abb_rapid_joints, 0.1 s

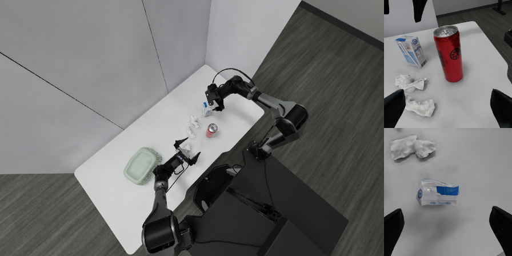R joints 1 98 -76 8 55 -72, 391 -277 176, 32 13 -94, 89 -37 25, 98. L joints -22 107 -51 84 -56 -29, 278 -19 136, 3 -92 -39, -98 4 -18, 98. Camera 188 69 875, 22 -21 -95, -68 -73 0
T_ROB_R: MoveAbsJ [0.8,97.7,-76.2,7.8,55.0,-72.2], vmax, fine, tool0;
T_ROB_R: g_MoveTo 97.6;
T_ROB_L: MoveAbsJ [-22.3,107.2,-51.1,84.1,-55.6,-28.7], vmax, fine, tool0;
T_ROB_L: g_MoveTo 97.5;

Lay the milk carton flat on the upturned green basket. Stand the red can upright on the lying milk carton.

T_ROB_R: MoveAbsJ [-5.1,101.0,-78.2,15.4,60.4,-77.6], vmax, fine, tool0;
T_ROB_R: g_MoveTo 98.8;
T_ROB_L: MoveAbsJ [-27.2,112.6,-57.5,81.9,-54.5,-34.2], vmax, fine, tool0;
T_ROB_L: g_MoveTo 98.2;
